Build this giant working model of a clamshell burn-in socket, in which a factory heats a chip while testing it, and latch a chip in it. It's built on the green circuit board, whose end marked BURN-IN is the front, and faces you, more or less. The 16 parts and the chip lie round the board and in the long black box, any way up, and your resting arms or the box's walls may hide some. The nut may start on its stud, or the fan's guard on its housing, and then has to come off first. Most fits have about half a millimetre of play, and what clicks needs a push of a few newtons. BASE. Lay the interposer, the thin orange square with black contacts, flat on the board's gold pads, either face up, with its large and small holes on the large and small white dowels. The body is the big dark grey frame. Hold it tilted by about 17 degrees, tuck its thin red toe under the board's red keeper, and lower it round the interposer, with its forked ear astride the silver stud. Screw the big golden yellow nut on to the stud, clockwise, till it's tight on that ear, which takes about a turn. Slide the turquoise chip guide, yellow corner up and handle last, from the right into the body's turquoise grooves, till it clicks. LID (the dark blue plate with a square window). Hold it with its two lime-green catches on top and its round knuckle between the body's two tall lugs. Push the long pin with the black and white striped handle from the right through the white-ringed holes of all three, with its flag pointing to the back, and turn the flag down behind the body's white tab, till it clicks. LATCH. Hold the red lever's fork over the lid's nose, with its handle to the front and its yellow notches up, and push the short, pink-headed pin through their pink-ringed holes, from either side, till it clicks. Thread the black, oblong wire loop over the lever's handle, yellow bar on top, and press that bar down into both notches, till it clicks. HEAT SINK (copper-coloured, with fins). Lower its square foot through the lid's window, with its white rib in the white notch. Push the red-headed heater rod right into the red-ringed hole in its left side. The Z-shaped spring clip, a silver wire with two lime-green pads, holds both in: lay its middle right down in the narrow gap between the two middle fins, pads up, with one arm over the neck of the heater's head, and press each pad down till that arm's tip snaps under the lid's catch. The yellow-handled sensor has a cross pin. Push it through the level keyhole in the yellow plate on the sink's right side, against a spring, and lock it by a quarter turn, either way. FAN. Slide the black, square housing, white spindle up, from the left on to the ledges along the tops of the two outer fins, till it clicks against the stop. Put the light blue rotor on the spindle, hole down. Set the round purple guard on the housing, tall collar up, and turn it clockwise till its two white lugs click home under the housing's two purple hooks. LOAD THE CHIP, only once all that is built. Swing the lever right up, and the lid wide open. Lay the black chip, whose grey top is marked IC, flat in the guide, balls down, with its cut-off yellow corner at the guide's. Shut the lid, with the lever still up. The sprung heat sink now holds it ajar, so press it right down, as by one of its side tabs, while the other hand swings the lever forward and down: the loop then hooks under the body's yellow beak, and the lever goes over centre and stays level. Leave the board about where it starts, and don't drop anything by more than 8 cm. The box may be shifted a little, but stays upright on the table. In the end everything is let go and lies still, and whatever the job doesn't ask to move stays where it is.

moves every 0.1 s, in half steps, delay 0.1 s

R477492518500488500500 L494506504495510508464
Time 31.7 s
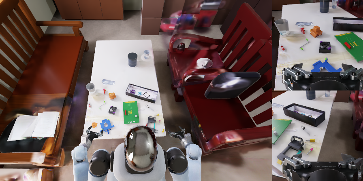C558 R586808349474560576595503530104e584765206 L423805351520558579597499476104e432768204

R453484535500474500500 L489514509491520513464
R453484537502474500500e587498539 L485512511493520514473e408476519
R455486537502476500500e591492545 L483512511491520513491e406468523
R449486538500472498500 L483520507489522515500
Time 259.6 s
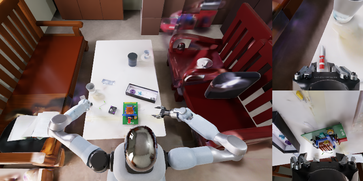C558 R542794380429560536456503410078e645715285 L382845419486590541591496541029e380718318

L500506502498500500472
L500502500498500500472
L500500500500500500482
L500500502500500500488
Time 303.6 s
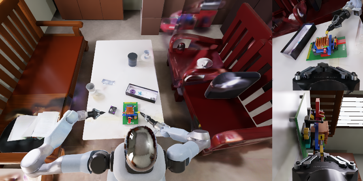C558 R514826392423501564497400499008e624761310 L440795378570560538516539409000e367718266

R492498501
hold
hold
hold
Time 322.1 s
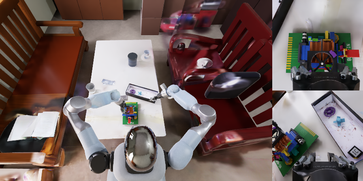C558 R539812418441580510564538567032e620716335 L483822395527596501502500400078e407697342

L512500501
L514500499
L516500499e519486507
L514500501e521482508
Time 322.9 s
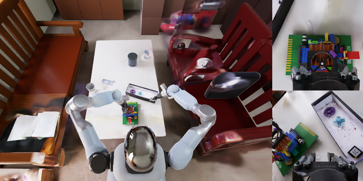C558 R539812418441580510564538567032e620716335 L485822395526596500503500400078e411695344

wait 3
L502500500502502498490
L506500498
L510500499
L514500499e517488507
L518500499e521486508
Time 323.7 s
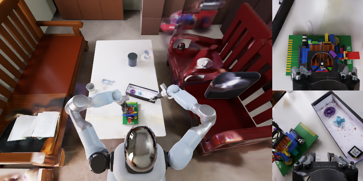C558 R539812418441580510564538567032e620716335 L486822395527596501502500400078e411694344

L518500499
L512500499
L512500499
L514500499
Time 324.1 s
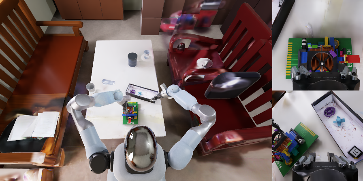C558 R539812418441580510564538567032e620716335 L488822395527596501502501400078e414693345

L516500499e519490507
L516500499e521488508
L512500501
L510500499
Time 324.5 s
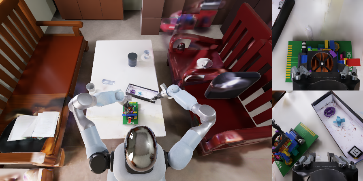C558 R539812418441580510564538567032e620716335 L491822395527596501502501400078e417692346

L512500499
L512498499
L514498499
L518498499e520488505
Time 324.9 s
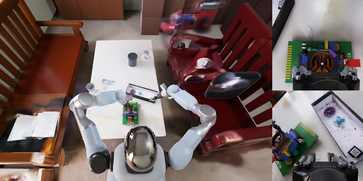C558 R539812418441580510564538567032e620716335 L492822395526596501502500400078e418691347

L520498500e524486506
L500500500500500500490
hold
hold
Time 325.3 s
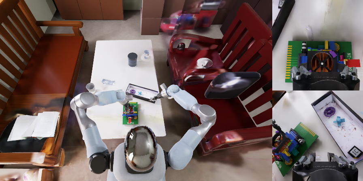C558 R539812418441580510564538567032e620716335 L492822395526597501503500400078e420690347

hold
hold
L502500500500500500514
L502500500500500500510
L502500500500500500508
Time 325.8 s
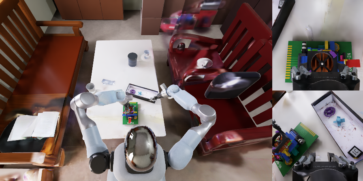C558 R539812418441580510564538567032e620716335 L492822395526597501503500400082e420689347

hold
hold
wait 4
L496490500
L494480500
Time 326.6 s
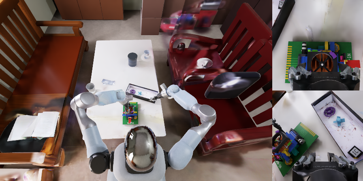C558 R539812418441580510564538567032e620716335 L492822395526597501503500400086e420689347

L486450499
L480428496
L486448501
L494482500
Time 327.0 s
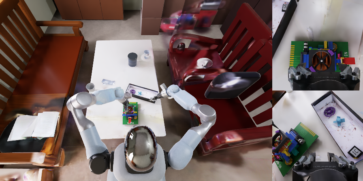C558 R539812418441580510564538567032e620716335 L490812395526597501503500400086e418684344

L498502494
L498500496
hold
hold
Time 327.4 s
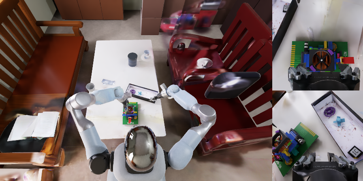C558 R539812418441580510564538567032e620716336 L489811395526597501503500400086e415682341

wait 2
R488510521506500494500 L473492492507500492500
R477520544511502489500 L447484482513500483500
R466524550513502489500 L432482473516498479500
R470524552515502489500e457490537 L438482469515500481500
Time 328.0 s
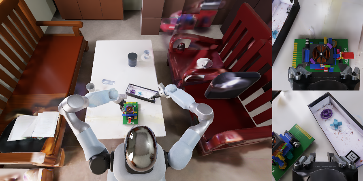C558 R535815425447583516567529569032e615717340 L480808393535593509503508400086e403683333

R474526550515502489500e453484537 L440480469513500481500
R478524552513502487500 L440480473514500479500
R478524552513502489500 L438480475516498479500
R474526552513502489500 L436480475516498479500e418542391
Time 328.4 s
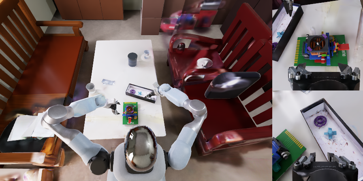C558 R529820435453585524569518570032e607716346 L469804388546587518504518402086e387685317

R476528552513502489500e447504532 L438480473516498479500e424552388
R472524554515502489500e443502532 L438480475516498479500
R480526555515504487500 L440478477516498479500
R480524549513504489500 L441480482513498481500
